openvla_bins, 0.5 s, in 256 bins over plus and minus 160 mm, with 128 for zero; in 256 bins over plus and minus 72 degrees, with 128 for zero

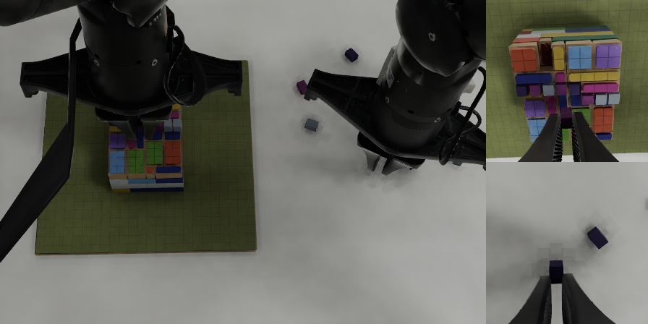R 126 -5 714, -6 41 91, 91 39 -12, 6. L -86 -34 674, -4 43 90, 100 -1 5, 6. Camera 680, 4 -41 -91

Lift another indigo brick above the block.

128 128 128 128 128 128 4 128 128 128 128 128 128 5
